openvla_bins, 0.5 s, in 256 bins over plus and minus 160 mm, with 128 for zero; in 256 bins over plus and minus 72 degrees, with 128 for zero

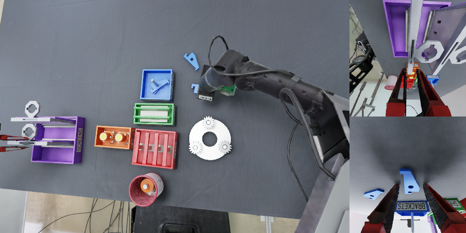R 89 -99 672, -14 6 99, -19 98 -9, 46. L -456 81 587, 45 11 89, 1 -99 11, 18. Camera 676, -19 -13 -97

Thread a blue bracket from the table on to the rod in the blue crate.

128 128 129 128 128 128 78 128 128 128 128 128 128 55
